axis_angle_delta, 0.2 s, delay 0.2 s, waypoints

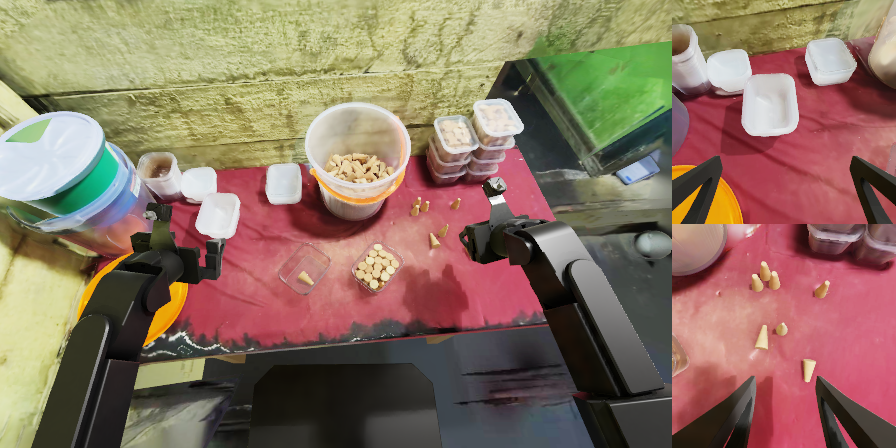R 489 -255 122, 53 11 -84, 25 -97 3, 47. L 471 287 145, 78 -11 -61, -14 -99 -1, 98. Base. Camera 218 24 654, 49 0 -87, -1 -100 0

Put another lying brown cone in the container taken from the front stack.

right position: 0.4 -4.0 -5.8; rotation: 0.02 0.43 -0.90 6.1; gripper: 4.7
left position: 0.0 0.0 0.0; rotation: -0.16 -0.24 -0.96 0.6; gripper: 10.0
base: 0.0 0.0 0.0
